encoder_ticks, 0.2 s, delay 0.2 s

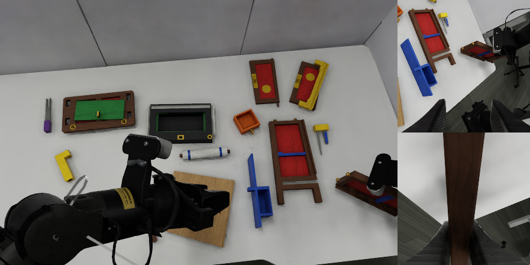R joints -16 93 -52 -26 62 -61, 215 -456 118, -19 -30 -93, 84 -54 1, 16. L joints -40 78 -68 -43 44 0, 231 -19 323, 17 -78 -60, -40 -61 69, 39. Camera 156 6 760, 37 -4 -93, -9 -100 1
1866,3103,1453,1750,2754,1349,16,1590,2941,1276,1564,2553,2049,39

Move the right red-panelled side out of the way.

1864,3124,1482,1730,2717,1382,0,1590,2941,1276,1564,2553,2049,39
